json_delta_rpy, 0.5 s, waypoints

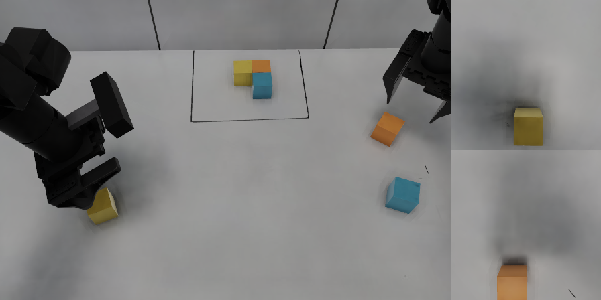R 413 -301 91, 21 -18 -96, -61 -79 2, 74. L 263 255 95, 11 -26 -96, -91 -42 1, 74. Camera -4 15 571, 57 2 -82, 0 -100 -3

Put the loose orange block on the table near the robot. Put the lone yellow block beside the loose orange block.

{"right": {"position": {"x": 6.9, "y": 14.6, "z": -9.9}, "rotation": {"roll": 0.2, "pitch": -0.5, "yaw": 0.2}}, "left": {"position": {"x": -4.4, "y": 2.1, "z": -29.4}, "rotation": {"roll": -0.1, "pitch": -0.2, "yaw": 0.5}}}
